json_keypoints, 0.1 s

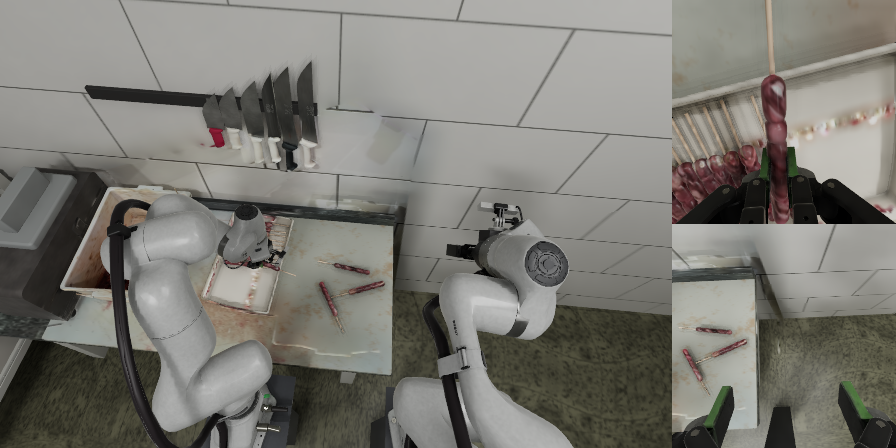R 353 -313 557, 51 0 -86, 0 -100 0, 91. L 478 320 94, -2 2 -100, -96 27 3, 16. Camera -92 -1 1356, 52 4 -85, 10 -100 2
{"right": {"points": [291.7, -312.9, 660.3, 353.0, -257.4, 557.2, 353.2, -368.1, 557.2]}, "left": {"points": [480.0, 317.0, 213.9, 460.1, 324.8, 94.4, 495.2, 314.8, 93.5]}}

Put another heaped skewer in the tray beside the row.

{"left": {"points": [467.7, 355.1, 219.1, 458.0, 357.8, 99.1, 477.7, 354.5, 99.1]}}
